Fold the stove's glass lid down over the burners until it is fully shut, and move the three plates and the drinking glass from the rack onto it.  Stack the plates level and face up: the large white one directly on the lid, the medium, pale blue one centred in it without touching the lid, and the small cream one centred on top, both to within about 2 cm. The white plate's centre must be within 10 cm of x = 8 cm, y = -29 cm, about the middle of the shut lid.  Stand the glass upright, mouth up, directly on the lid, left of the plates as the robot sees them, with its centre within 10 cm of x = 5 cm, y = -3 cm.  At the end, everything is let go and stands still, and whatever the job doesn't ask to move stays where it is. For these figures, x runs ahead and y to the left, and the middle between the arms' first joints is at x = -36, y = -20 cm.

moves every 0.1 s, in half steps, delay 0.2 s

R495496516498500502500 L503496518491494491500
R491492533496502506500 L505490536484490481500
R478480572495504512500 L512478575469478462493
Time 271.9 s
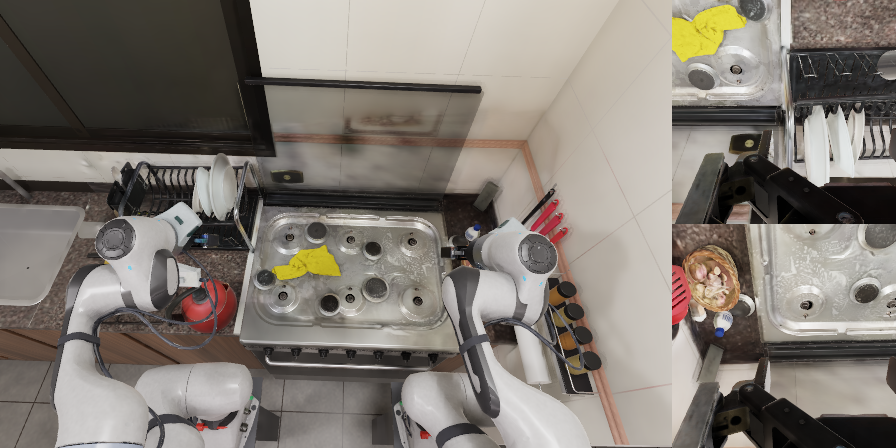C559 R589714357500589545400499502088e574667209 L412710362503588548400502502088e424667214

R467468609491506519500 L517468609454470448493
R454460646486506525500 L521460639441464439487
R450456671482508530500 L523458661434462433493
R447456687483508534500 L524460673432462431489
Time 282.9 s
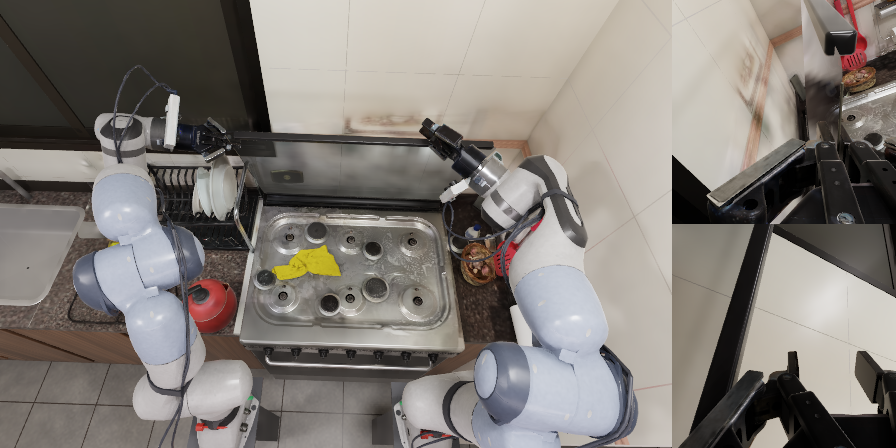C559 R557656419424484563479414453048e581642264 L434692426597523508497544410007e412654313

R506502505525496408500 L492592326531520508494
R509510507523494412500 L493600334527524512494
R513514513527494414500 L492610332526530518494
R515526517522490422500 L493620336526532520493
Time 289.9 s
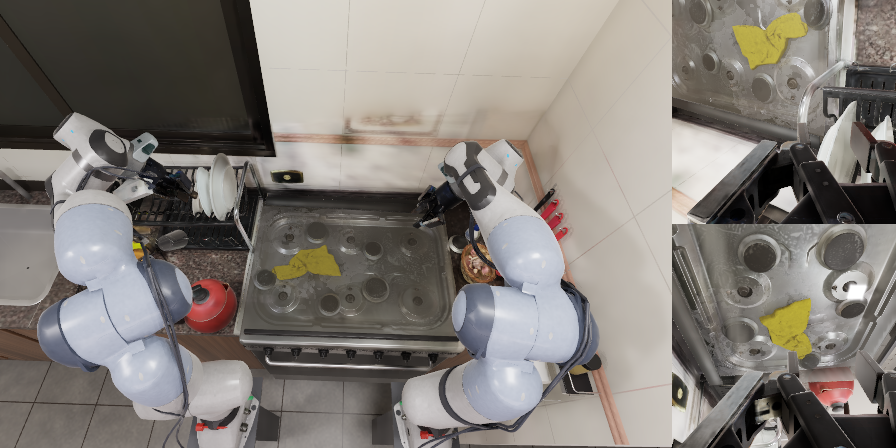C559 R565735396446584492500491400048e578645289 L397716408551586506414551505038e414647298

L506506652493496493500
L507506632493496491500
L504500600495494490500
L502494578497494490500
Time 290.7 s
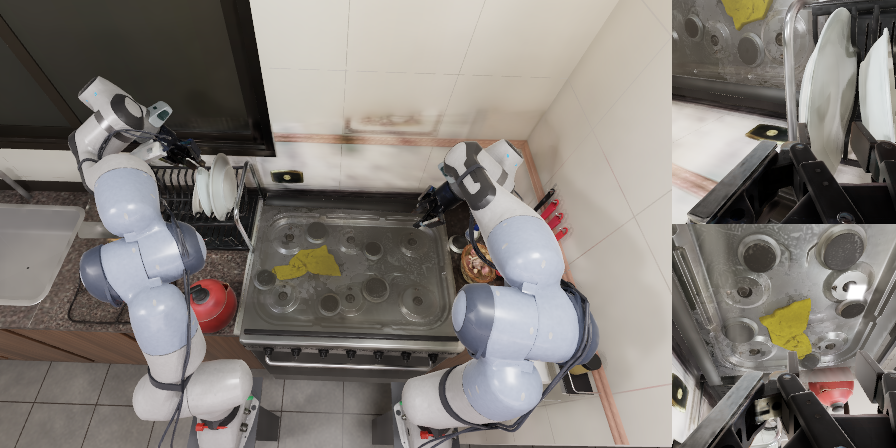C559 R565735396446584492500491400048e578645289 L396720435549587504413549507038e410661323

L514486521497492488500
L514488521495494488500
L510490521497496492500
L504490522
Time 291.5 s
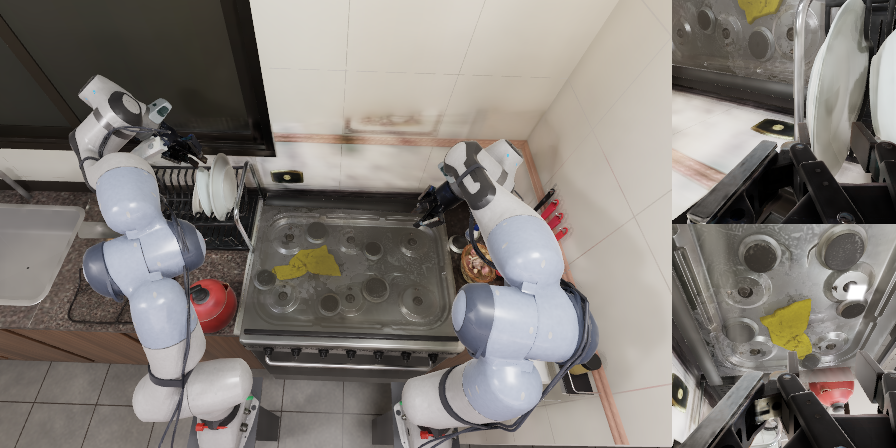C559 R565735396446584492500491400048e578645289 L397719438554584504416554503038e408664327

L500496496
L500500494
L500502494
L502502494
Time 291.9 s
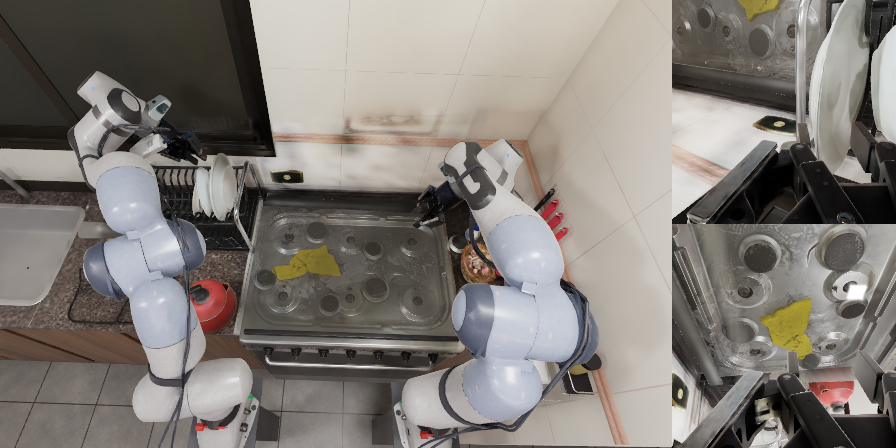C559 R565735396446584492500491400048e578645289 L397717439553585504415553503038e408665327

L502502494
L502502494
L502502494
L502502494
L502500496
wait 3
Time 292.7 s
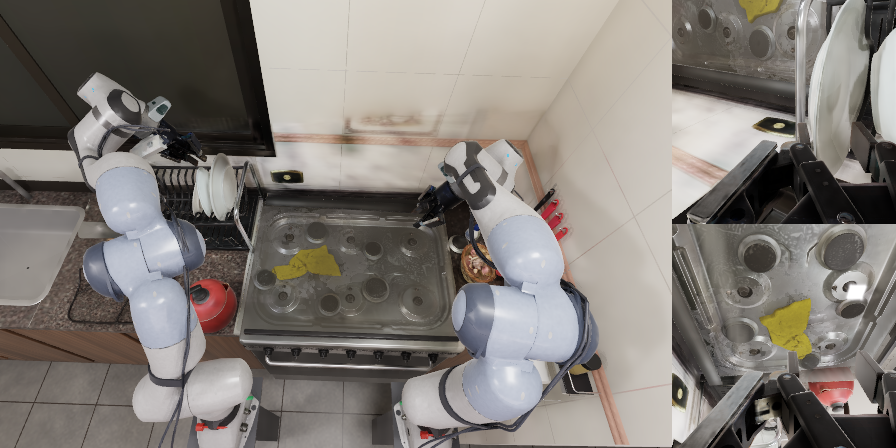C559 R565735396446584492500491400048e578645289 L397718438554584504416554503038e408664327

hold
hold
L500502504
L498502504
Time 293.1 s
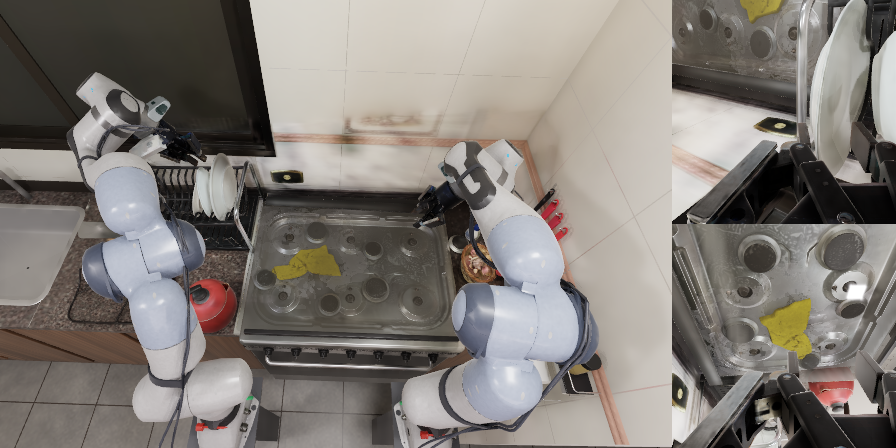C559 R565735396446584492500491400048e578645289 L398717437554584504416554503038e408664326

L498502504
L496502502
L496502502
L496502502
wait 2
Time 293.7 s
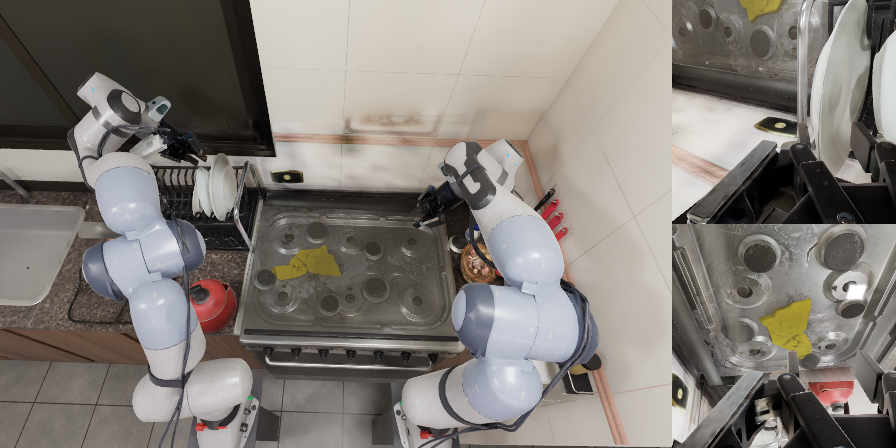C559 R565735396446584492500491400048e578645289 L398717438554584504416554503038e409664326

L510518501
L520534502500502500500
L536554501500504498500
L548564500
L548562498
L544554494
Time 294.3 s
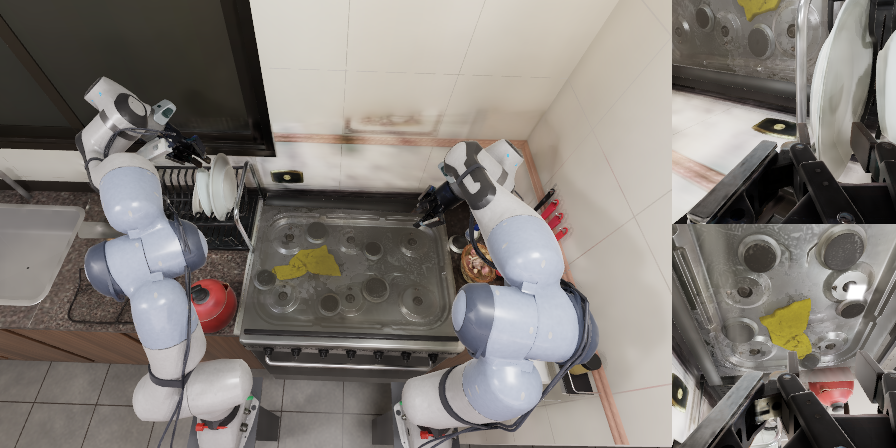C559 R565735396446584492500491400048e578645289 L401724439554584504416554504038e410664326

L531536491
L521522490
L511506491
L505498492
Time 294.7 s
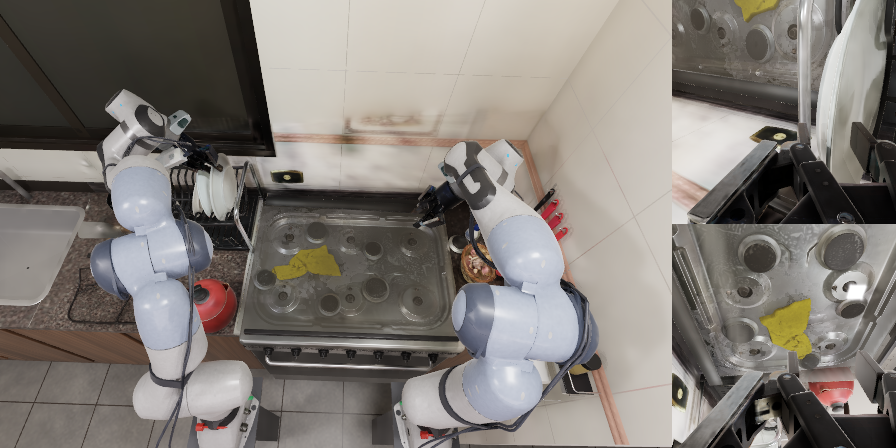C559 R565735396446584492500491400048e578645289 L407733440554584503416554504038e412663326

L504494494500502498462
L502494496500502498462
L502494496500502498463
L502494496500500498477
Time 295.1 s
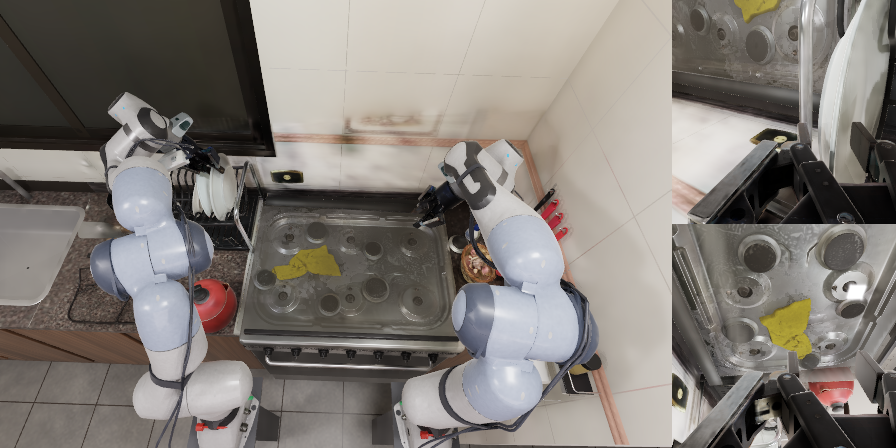C559 R565735396446584492500491400048e578645289 L407733439554584503416554505024e413663326

L502494496500500498491
L502494496500500498495
L504494496500500498495
L504494496500500498495
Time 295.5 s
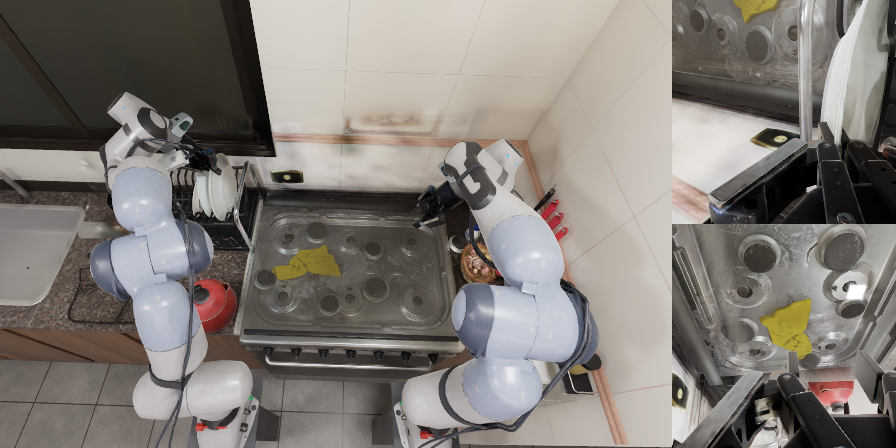C559 R565735396446584492500491400048e578645289 L407733439554584503416554505006e413663326

L504494496
L504494496
L504494496
L504496496
L504496496
L504496498
L504498498
L504498498
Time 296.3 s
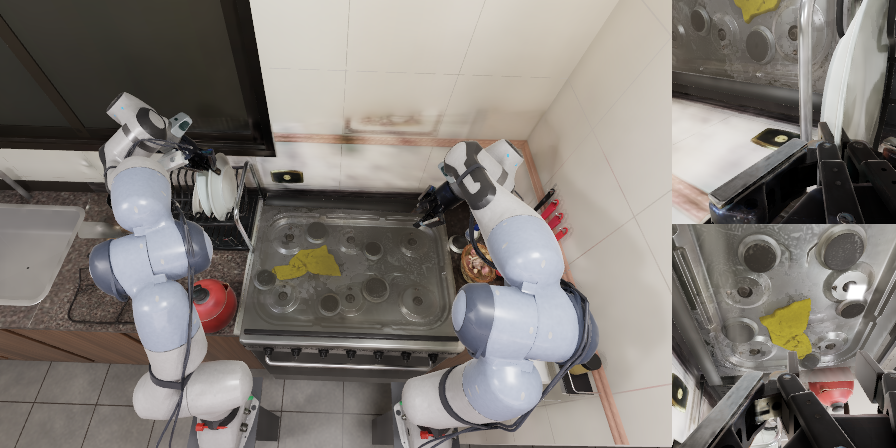C559 R565735396446584492500491400048e578645289 L407733439554584503416554505005e412662325

L504478498
L504458498
L504418500
L504382502
L504354500
L504342500
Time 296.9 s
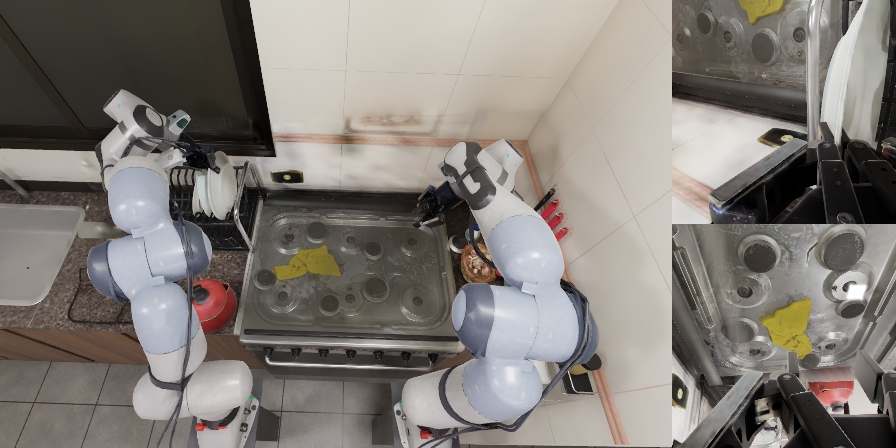C559 R565735396446584492500491400048e578645289 L408725437556583503417555507005e412661324

L511350493497492508495
L515362489497486512495
L528400480492472523495
L538432471487462533495
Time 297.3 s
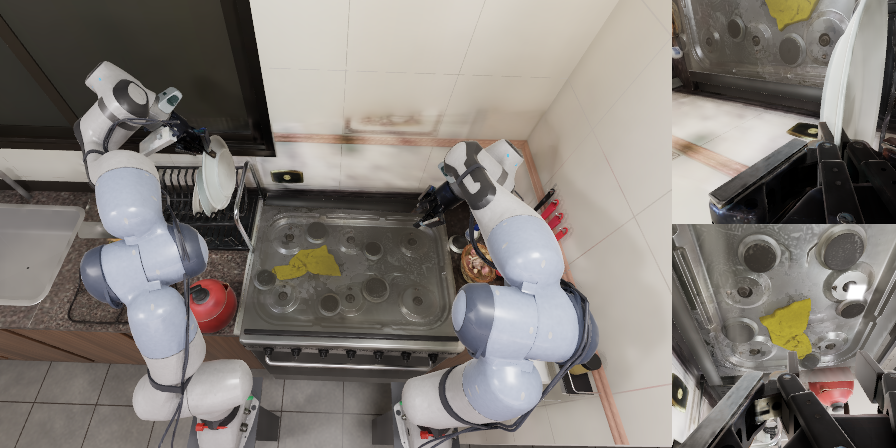C559 R565735396446584492500491400048e578645289 L412701433556583502417556505005e413658320

L557466459481446544495
L569486454480436550495
L582504447476424556495
L587514439475416560495
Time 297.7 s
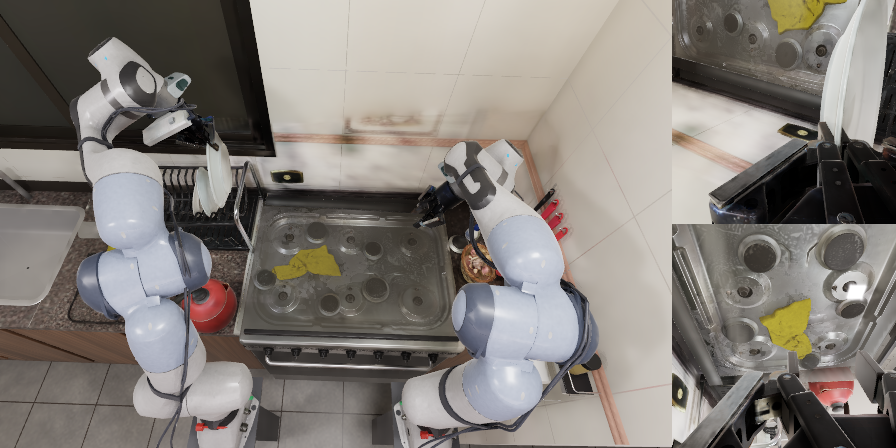C559 R565735396446584492500491400048e578645289 L421692426540592503410539480005e418652310

L591528440471408559495
L592536446470404555495
L585548459468406545495
L575556466465408539495
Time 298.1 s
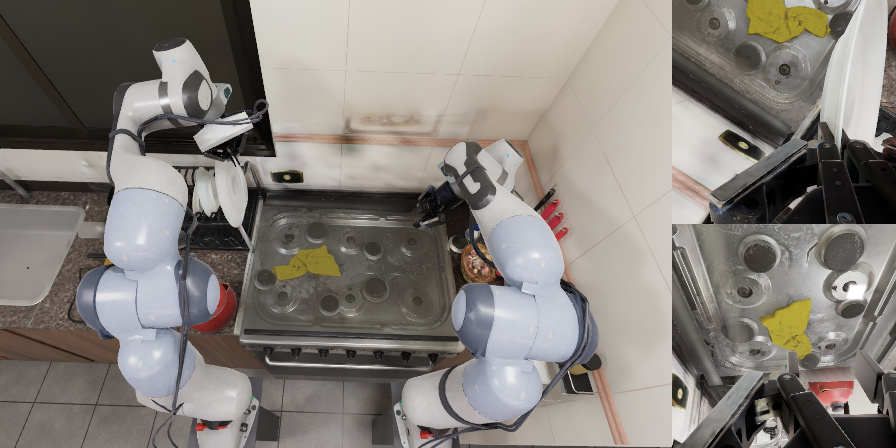C559 R565735396446584492500491400048e578645289 L438695413512599495422506438005e426647300

L568564476465410533495
L567572487462408529495
L576582492460406523495
L590588493459402515495
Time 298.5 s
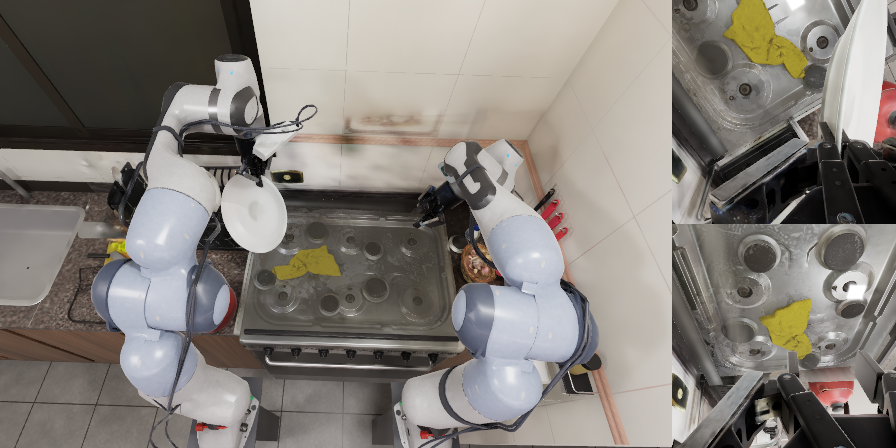C559 R565735396446584492500491400048e578645289 L453705401503597476459479411005e430648302

L600592492458400507495
L602596490458400503495
L595600482460402499495
L591604481461402495495
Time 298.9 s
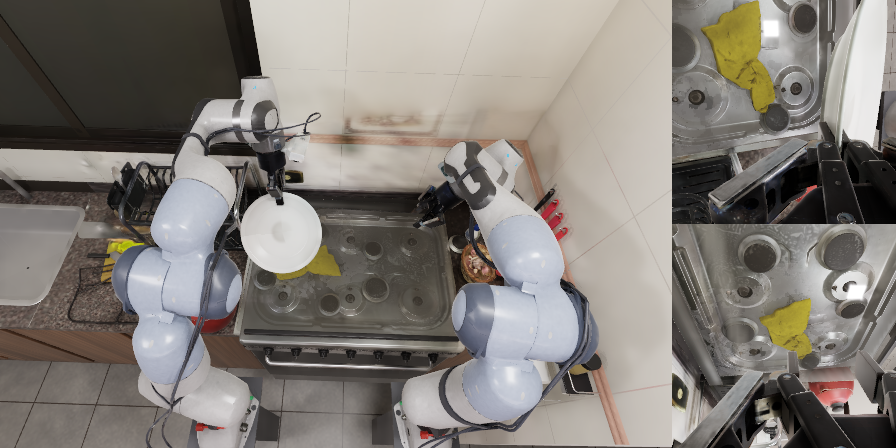C559 R565735396446584492500491400048e578645289 L468720395514589458507456410005e433651309

L590616477463398489495
L592626470463392483495
L587636463464390475495
L579638456465388469495
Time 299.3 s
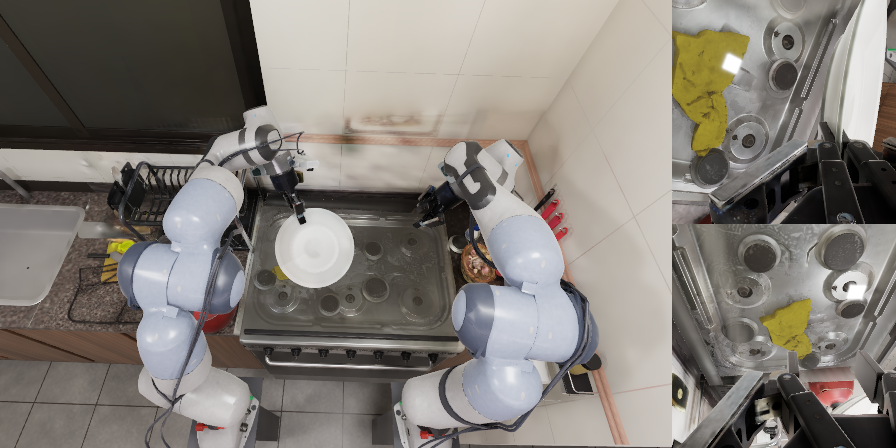C559 R565735396446584492500491400048e578645289 L484738390541578453543437435005e433651310

L568638452467390467495
L562634451469392466495
L551624462476408472495
L544614474482426477495
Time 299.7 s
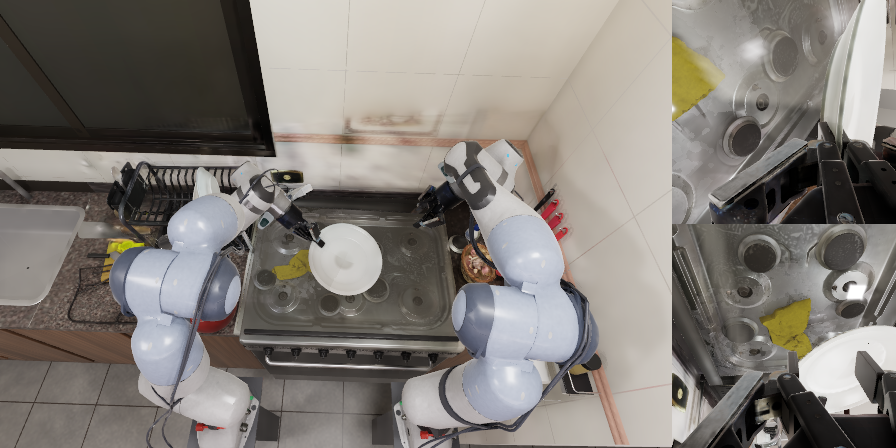C559 R565735396446584492500491400048e578645289 L498761381576558472554419478005e433650307

L530594496491452487495
L520582518497472492495
L513560537502486498495
L508546548504492498495
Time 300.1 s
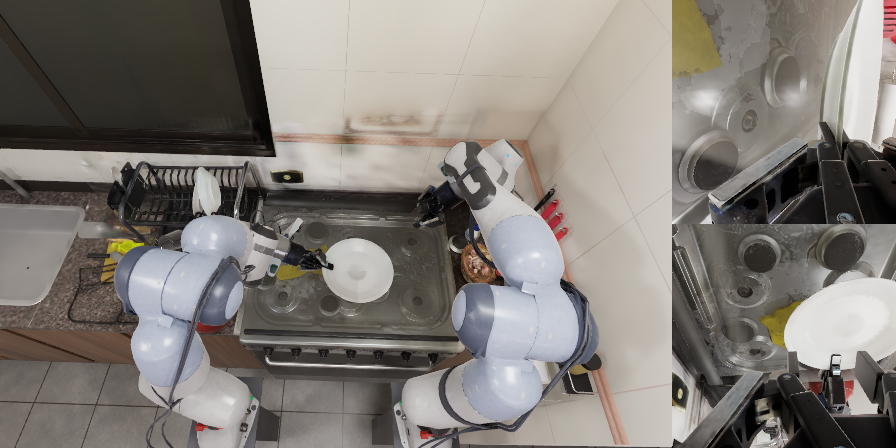C559 R565735396446584492500491400048e578645289 L504778372587549491549413502005e435650307

L506528550506494500495
L508514552508494497495
L506504550508494497495
L506502546508494499495
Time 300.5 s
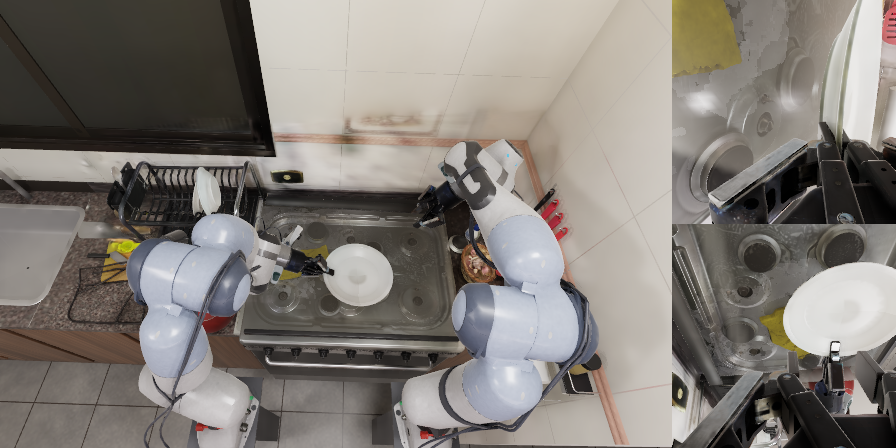C559 R565735396446584492500491400048e578645289 L504784372587549492549413503005e437653311

L506500544506496500495
L505502542506496500495
L505502536504496500495
L502506526
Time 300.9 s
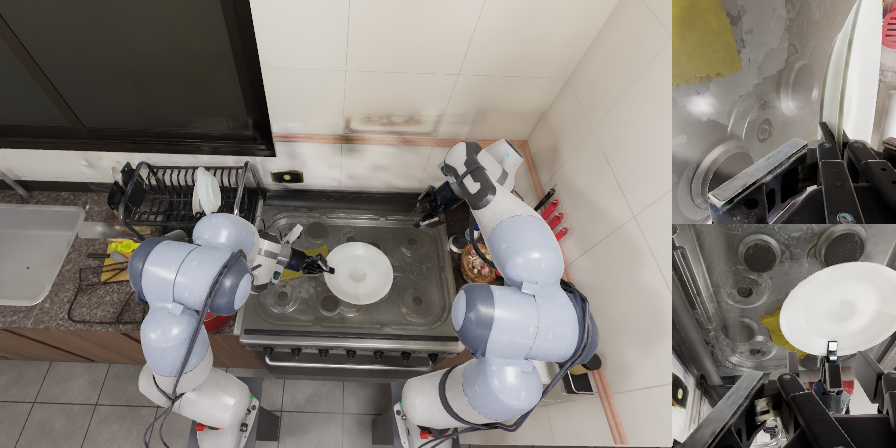C559 R565735396446584492500491400048e578645289 L504783375587549494549413502005e437653312

L499508512
L498506504
hold
L498496498
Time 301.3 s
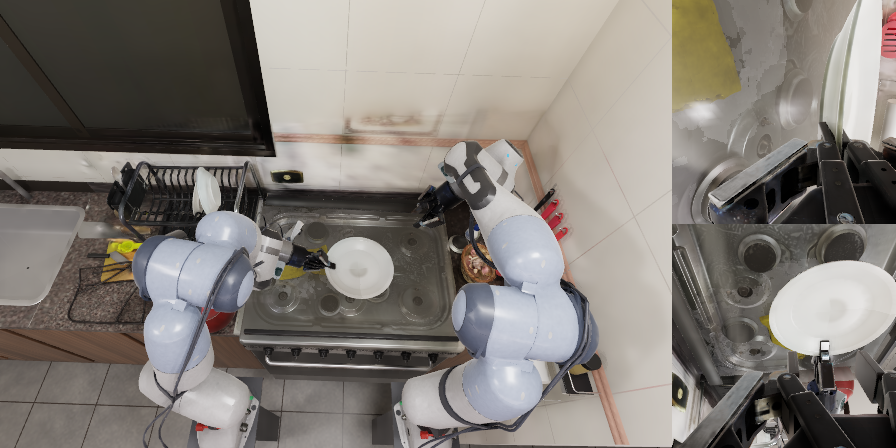C559 R565735396446584492500491400048e578645289 L505784378587549496549413502005e438654314

L500494498
L500494498
L504508496502500502495
L508522495504500506495
L507530493504500506495
L507536491502502506495
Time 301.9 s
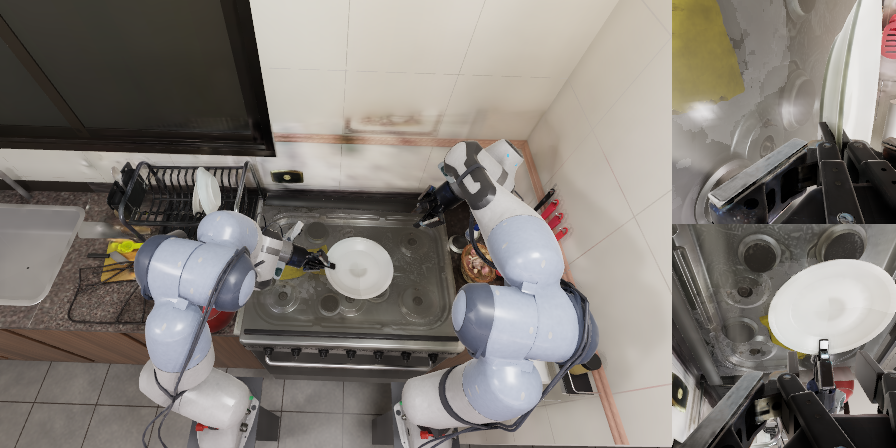C559 R565735396446584492500491400048e578645289 L505785378587550496550413501005e438655314

L505534492
L504530496
L502522500
L502514502
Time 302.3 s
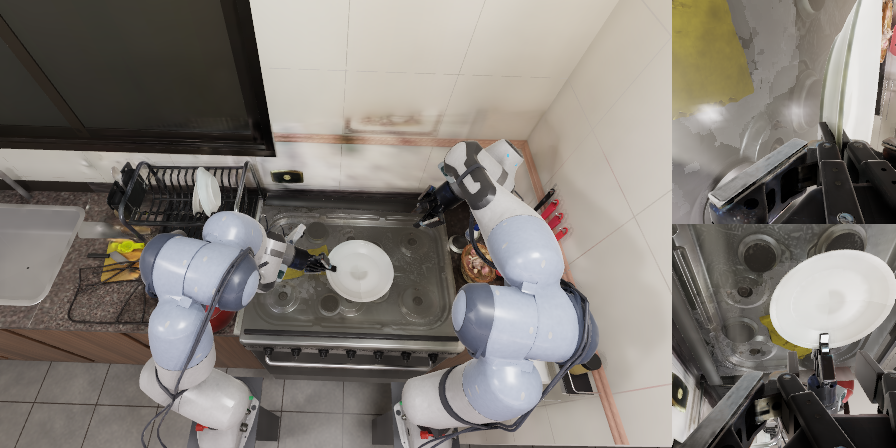C559 R565735396446584492500491400048e578645289 L506789377586551496552414500005e440656315

L502508502500500500515
L502506502500500500515
L502506500500500502515
L502508498498500502507
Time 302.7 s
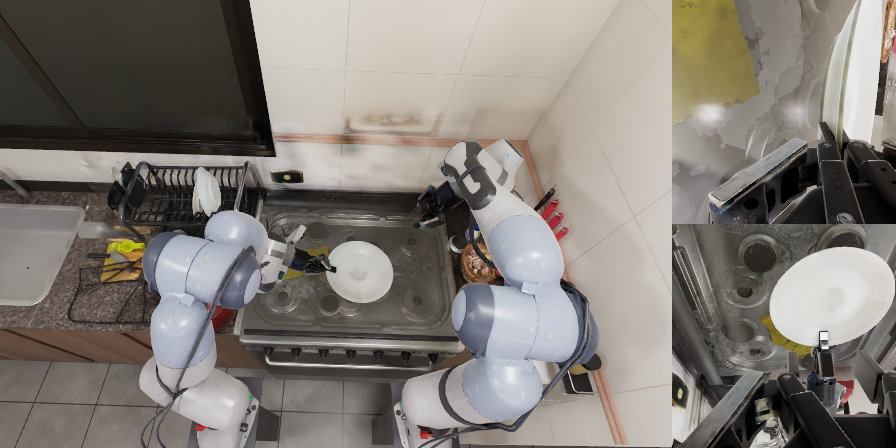C559 R565735396446584492500491400048e578645289 L506790378586551497551414500014e440656316

L498510496
L496510496
L496510498
L496508498
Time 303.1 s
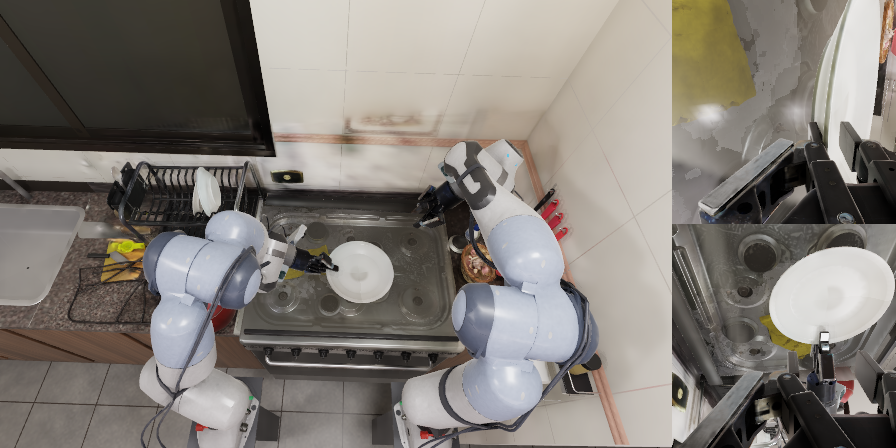C559 R565735396446584492500491400048e578645289 L507790377586551496551414500020e440657317

L496504500
L496502500
hold
hold
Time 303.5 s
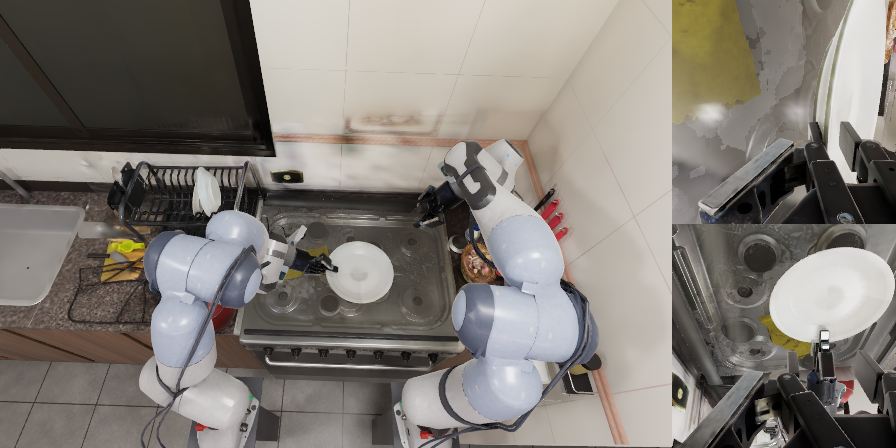C559 R565735396446584492500491400048e578645289 L506791377585552496552414500020e440657317

hold
L486490499
L472482500
L460470499
L450460496500504500500
L453434492500512502500
L461412485500520504500
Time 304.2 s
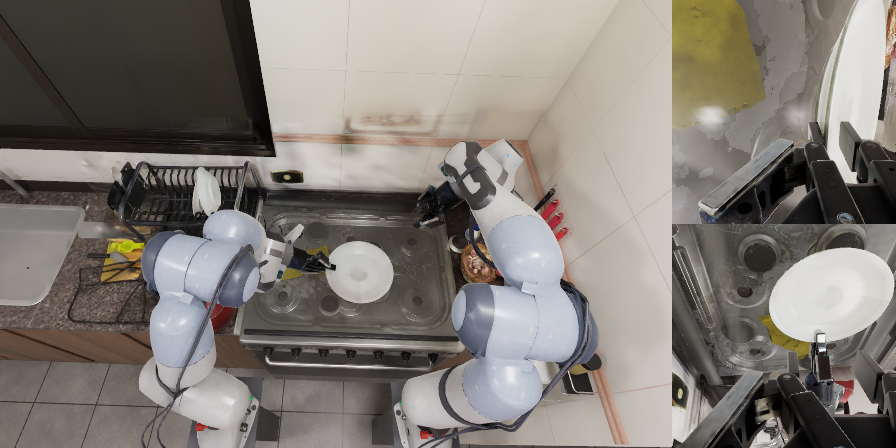C559 R565735396446584492500491400048e578645289 L503790380585552498552415500020e438656316

L470372482501532508500
L481340486501542508500
L472322498507552513500
L454326508514558519500
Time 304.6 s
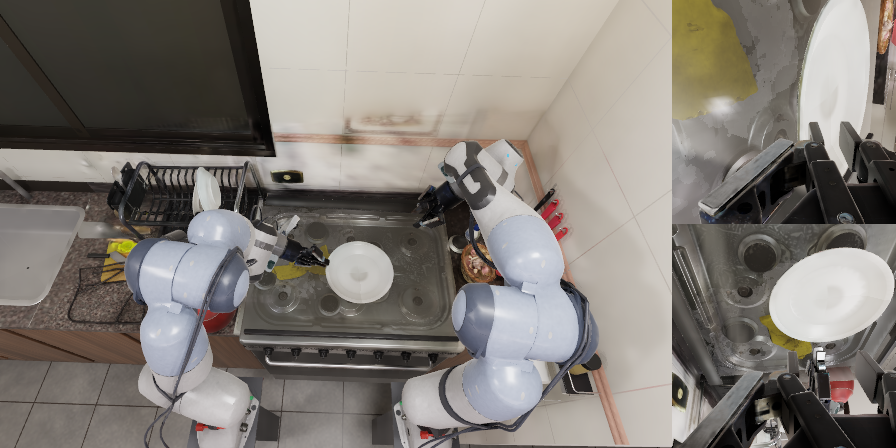C559 R565735396446584492500491400048e578645289 L498776380583555488554416492020e434652309

L431354518522562522500
L416382525526564526500
L394410535532570527500
L383426544536576529500
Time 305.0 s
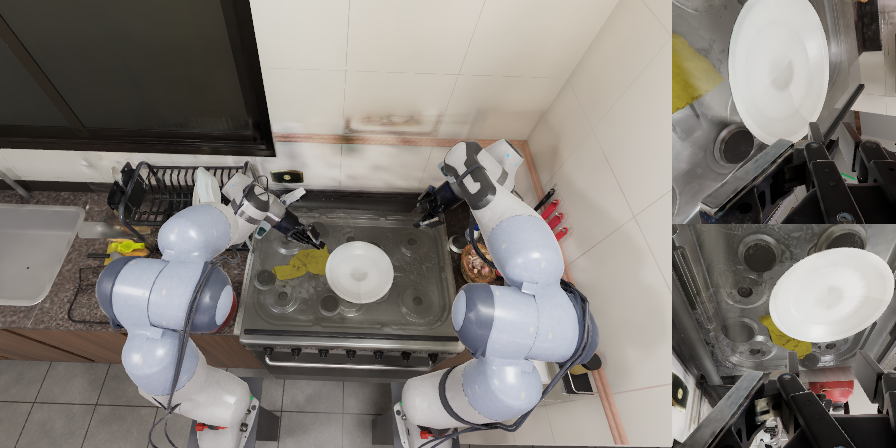C559 R565735396446584492500491400048e578645289 L491751384570565472556425465020e430647301

L366434553545584531500
L355440562549588532500
L349446568551590532500
L347448569551590532500
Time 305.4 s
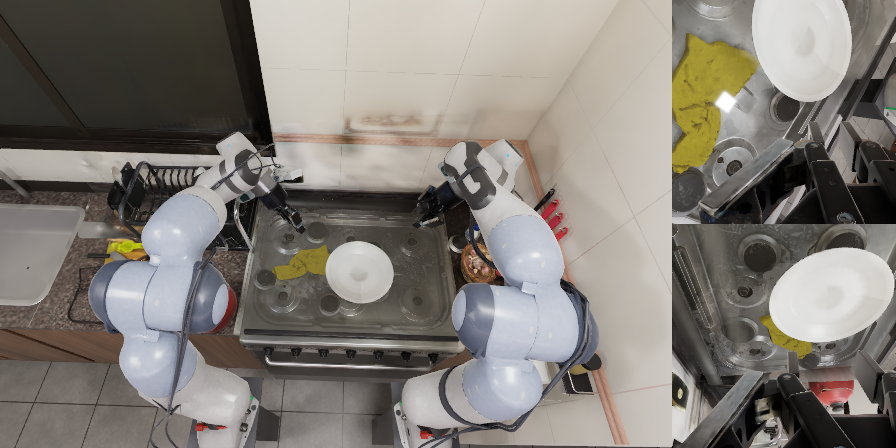C559 R565735396446584492500491400048e578645289 L473738391546582467546446429020e429647300

L349452566551590530500
L350454560550590526500
L354458558554588520500
L354460552555588516500
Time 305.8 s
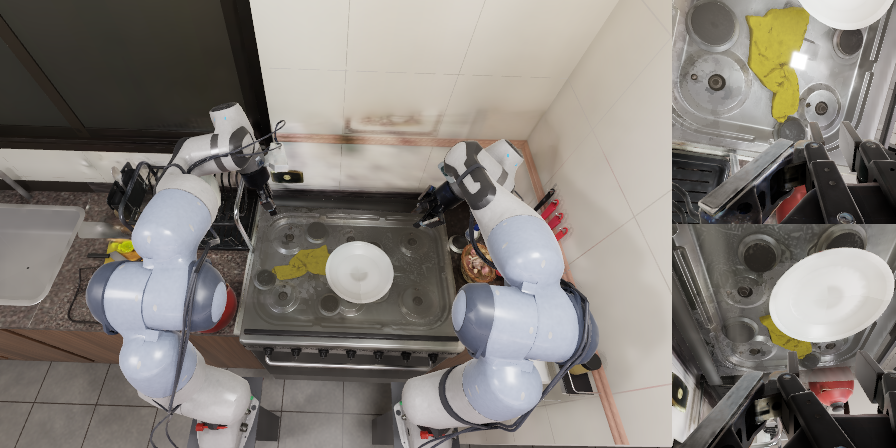C559 R565735396446584492500491400048e578645289 L451730403520596479513476404020e427646299

L351466544559590509500
L348476536559592507500
L350488528558592501500
L361496519554588496500
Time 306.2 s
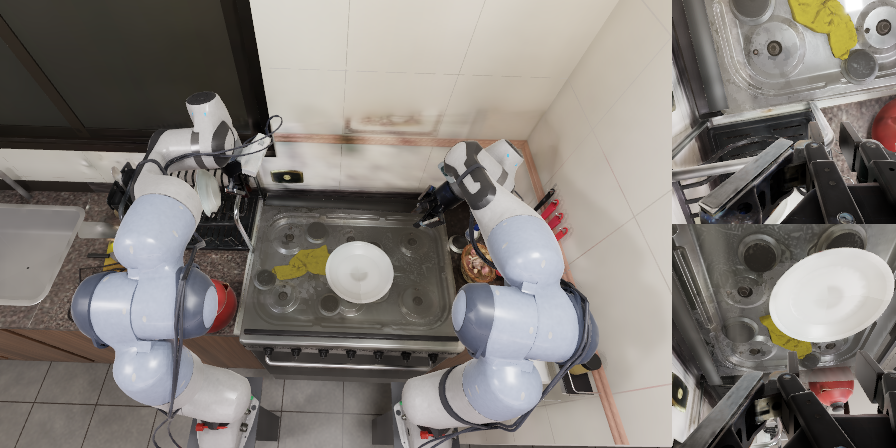C559 R565735396446584492500491400048e578645289 L430724415512599504469508405020e424645294

L406502508540566495500
L422508508535562489500
L454508506527550490500
L447510514531556487500
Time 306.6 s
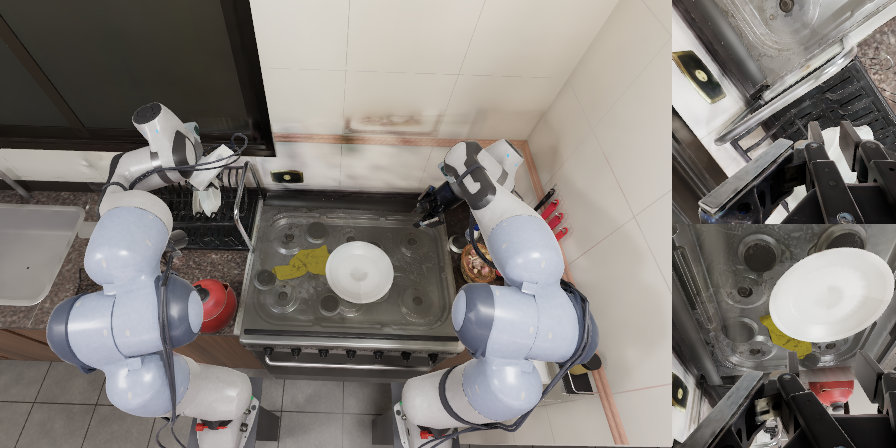C559 R565735396446584492500491400048e578645289 L410723419519596522437529428020e420644288

L453510514525546490500
L434514521529554488500
L445514520523544490500
L432514528527554488500
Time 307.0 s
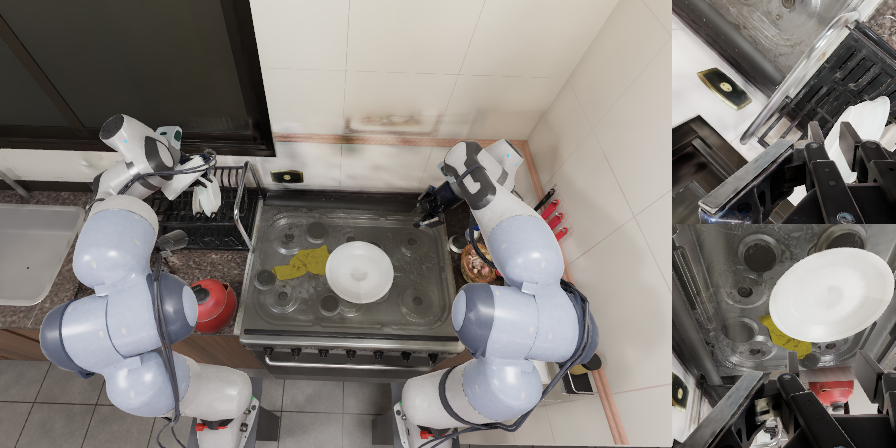C559 R565735396446584492500491400048e578645289 L402723421532590530424543451020e418644289

L450510524519544490500
L438514533523548488500
L431520540525552488500
L435534543521546490500
